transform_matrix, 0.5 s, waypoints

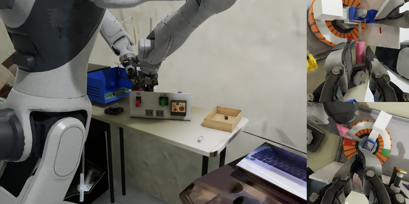R 360 -43 114, 41 45 -79, 70 -71 -5, 0. L 377 19 109, -34 -66 -68, -76 -23 60, 13. Camera -517 -756 445, 75 58 -32, 61 -79 0
right matrix: 0.585 0.700 0.409 0.360 0.535 -0.712 0.454 -0.043 0.609 -0.047 -0.792 0.114; gripper: 0.000
left matrix: 0.552 -0.763 -0.336 0.377 -0.719 -0.231 -0.655 0.019 0.422 0.603 -0.676 0.109; gripper: 0.013

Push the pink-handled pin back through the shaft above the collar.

right matrix: 0.587 0.698 0.409 0.360 0.529 -0.714 0.459 -0.043 0.613 -0.053 -0.789 0.115
left matrix: 0.551 -0.762 -0.339 0.379 -0.721 -0.230 -0.654 0.011 0.421 0.605 -0.676 0.107; gripper: 0.000
